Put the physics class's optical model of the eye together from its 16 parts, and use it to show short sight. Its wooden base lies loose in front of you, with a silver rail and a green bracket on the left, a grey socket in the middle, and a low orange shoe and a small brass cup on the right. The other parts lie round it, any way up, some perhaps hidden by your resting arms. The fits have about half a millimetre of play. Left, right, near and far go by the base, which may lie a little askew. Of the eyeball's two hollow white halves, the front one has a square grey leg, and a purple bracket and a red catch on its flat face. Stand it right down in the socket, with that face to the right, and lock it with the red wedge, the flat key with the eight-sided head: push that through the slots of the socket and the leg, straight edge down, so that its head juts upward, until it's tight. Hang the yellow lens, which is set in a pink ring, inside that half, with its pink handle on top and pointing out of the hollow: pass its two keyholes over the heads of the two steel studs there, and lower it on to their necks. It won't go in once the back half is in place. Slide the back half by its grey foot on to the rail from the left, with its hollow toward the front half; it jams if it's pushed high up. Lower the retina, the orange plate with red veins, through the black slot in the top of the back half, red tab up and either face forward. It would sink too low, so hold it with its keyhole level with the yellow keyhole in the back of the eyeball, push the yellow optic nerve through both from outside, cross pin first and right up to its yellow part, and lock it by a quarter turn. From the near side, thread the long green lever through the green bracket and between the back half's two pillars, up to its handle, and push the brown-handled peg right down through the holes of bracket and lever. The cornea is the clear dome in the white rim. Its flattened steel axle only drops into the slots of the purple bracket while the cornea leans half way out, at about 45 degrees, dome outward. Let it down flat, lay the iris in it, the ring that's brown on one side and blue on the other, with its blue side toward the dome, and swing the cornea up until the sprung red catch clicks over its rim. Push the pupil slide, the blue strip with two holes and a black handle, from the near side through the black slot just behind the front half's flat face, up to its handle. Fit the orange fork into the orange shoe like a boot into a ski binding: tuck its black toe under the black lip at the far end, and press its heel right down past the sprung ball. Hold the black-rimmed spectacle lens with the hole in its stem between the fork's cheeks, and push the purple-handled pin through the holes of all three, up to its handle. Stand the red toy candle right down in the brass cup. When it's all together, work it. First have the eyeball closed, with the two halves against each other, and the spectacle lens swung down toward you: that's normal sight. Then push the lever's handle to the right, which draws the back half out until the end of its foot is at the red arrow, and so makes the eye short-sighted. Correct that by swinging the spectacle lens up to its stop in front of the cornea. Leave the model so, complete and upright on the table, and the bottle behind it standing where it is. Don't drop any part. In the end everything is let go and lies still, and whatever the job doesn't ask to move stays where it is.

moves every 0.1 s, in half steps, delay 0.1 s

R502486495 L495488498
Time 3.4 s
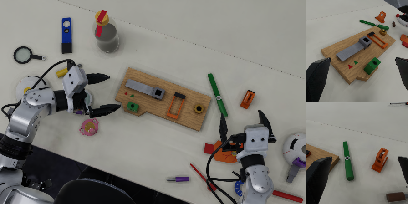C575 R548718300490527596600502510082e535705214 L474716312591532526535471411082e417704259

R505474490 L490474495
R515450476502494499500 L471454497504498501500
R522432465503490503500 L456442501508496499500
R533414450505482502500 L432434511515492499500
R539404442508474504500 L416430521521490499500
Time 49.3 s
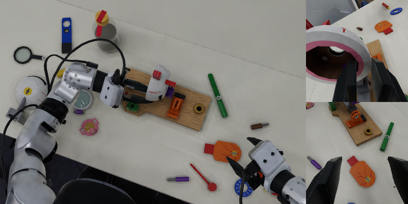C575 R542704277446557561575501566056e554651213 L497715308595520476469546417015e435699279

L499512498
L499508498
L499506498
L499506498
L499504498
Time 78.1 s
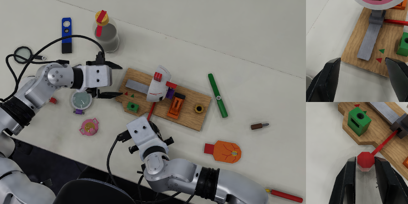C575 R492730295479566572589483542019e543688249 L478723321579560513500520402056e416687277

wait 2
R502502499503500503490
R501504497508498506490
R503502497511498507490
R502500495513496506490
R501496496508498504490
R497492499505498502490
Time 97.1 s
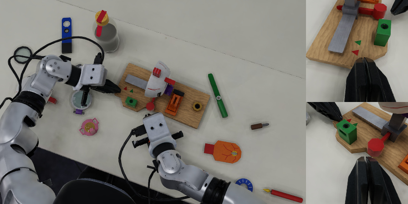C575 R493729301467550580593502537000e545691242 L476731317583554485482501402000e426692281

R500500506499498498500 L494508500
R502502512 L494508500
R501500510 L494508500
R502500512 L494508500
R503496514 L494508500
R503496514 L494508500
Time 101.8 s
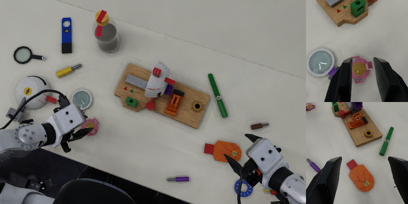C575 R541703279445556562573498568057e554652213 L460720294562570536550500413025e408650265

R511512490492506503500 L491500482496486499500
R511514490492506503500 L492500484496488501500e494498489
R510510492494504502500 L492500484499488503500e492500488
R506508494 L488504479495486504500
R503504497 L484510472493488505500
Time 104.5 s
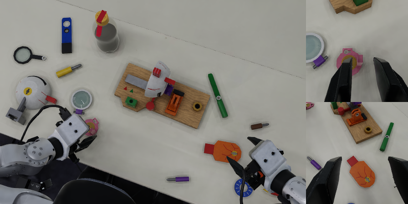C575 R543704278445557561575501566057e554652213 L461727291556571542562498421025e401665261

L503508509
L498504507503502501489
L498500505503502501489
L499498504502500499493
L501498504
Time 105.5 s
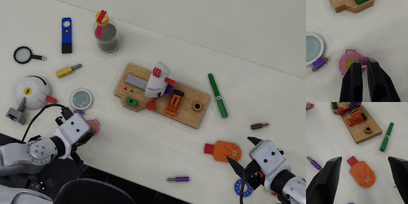C575 R543704278445557561575501566057e554652213 L461728291556570543561499421006e401668260

L501498502500500500494
L500498500500500500494
hold
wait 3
L500486500
L500472500
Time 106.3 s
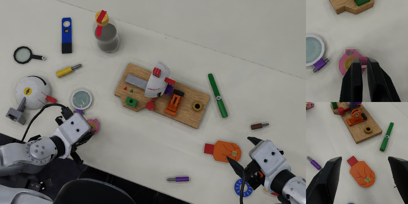C575 R543704278445557561575501566057e554652213 L461727292556570543561500421006e401665261

L505456509496498495494
L514446516494496489494
L525446534486494479494
L534450549479490471494
L535456564474488467494
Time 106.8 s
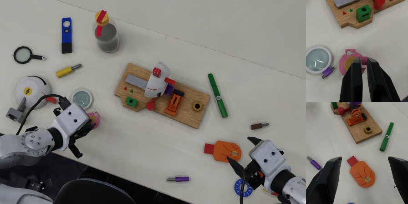C575 R543704278445557561575501566057e554652213 L465716298563566540562487423006e404661264

L531460565470488468494
L527462565470488470494
L526464563469488471494
L524474555469488471494
L523484547467488471494
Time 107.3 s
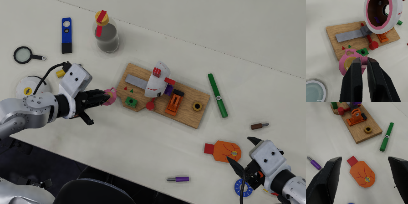C575 R543704278445557561575501566057e554652213 L473707310575557533561460431006e405672268

L518492540469488471494
L521494537472488468494e524552521
L520494533471488466494e527556516
L523488536475488464494
L518484538475486466494
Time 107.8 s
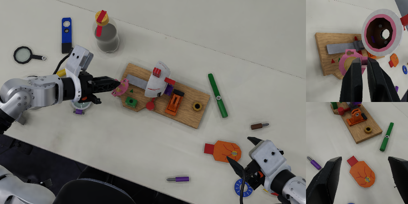C575 R543704278445557561575501566057e554652213 L478708317584547528554433449006e411683273

L521484537475488466494
L523482536477488464494
L521484535477488466494
L520482527477488464494
L520480521476490462494
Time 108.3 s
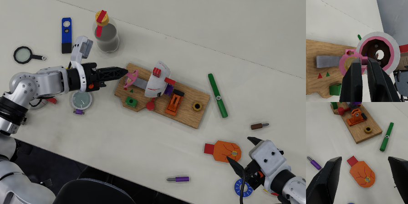C575 R543704278445557561575501566057e554652213 L483708323591532528540414469006e418692275

L515480512476490462494
L511484502475490464494
L512482498475490464494
L509480497477490464494
L509480497479490465494
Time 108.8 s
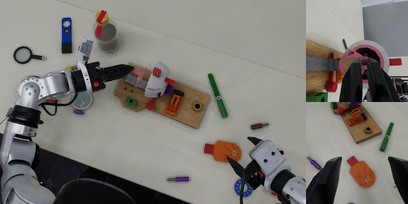C575 R543704278445557561575501566057e554652213 L486708324594513533516402493006e428703272

L511482496480490467494
L515482495487494475494
L514486493492498484494
L514490493497500492494
L514486493501502496494e527506499
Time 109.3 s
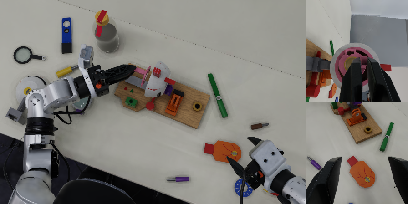C575 R543704278445557561575501566057e554652213 L487707324592504539503400504006e436708269

L513486493503504497494e520502502
L511486494503506497494
L511488494506506498494
L513488493503506497494
L511486494505504496494
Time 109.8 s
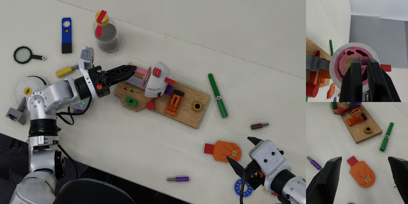C575 R543704278445557561575501566057e554652213 L488707324592504538503400504006e438709268

L511488494
L509490495
L505494496
L504496499
hold
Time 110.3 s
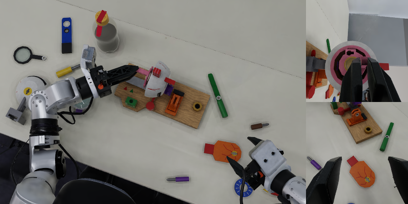C575 R543704278445557561575501566057e554652213 L489705323593502537502400502006e438709268

hold
hold
hold
L504498499503500501494
L509496497504500501494
L513498495
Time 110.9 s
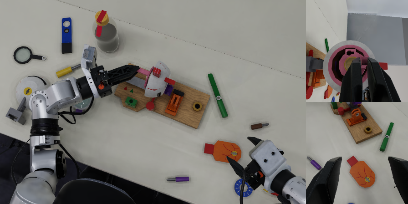C575 R543704278445557561575501566057e554652213 L490705323593501537501400501006e439709268

L515500495
L513504493e530506494
L513504493e532506493
L511504496
L506504498
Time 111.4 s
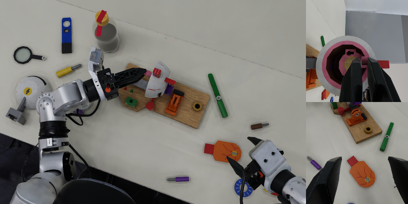C575 R543704278445557561575501566057e554652213 L493704321593500536500400500006e444710267

L504504499
hold
hold
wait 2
L502504499501496502494
hold
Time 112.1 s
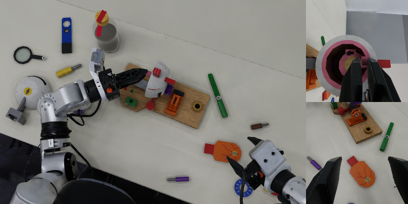C575 R543704278445557561575501566057e554652213 L494704321593501537501400499006e445710267

L503502501500494500494
hold
L502500499
L504500499
L507500495e518500498
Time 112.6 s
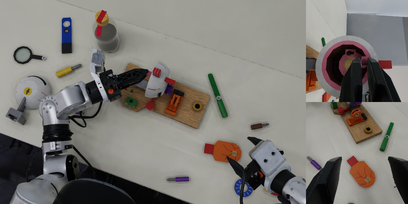C575 R543704278445557561575501566057e554652213 L494705321592501539501400499006e446711265

L511500494e520500497
L511500496
L513500495
L513498495
L500500500
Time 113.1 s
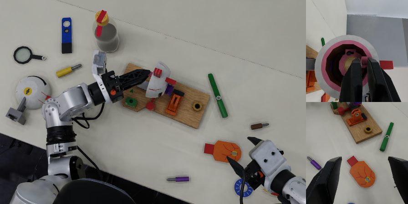C575 R543704278445557561575501566057e554652213 L495705320592501540502400499006e448711265

L500500500
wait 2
L504498499
L502496499
L499496498503502501494
L501496497
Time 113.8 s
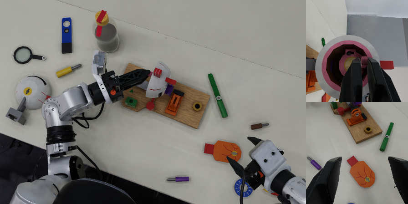C575 R543704278445557561575501566057e554652213 L495705321592501540502400499006e448711265

L501496497
L505496496
L509496495
L513496493
L516496492
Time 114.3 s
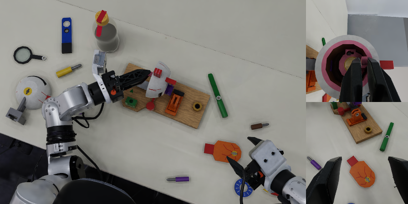C575 R543704278445557561575501566057e554652213 L496705320592502540503400498006e448711265

L514498493
L500500500500500500494
L500500500
L501500497
hold
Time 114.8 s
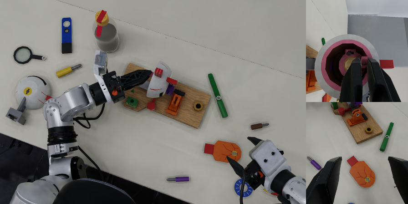C575 R543704278445557561575501566057e554652213 L496705320592502540503400499006e449711265

hold
L497498499
L496498499501502496494
hold
L498498501
L502498499
L504498499
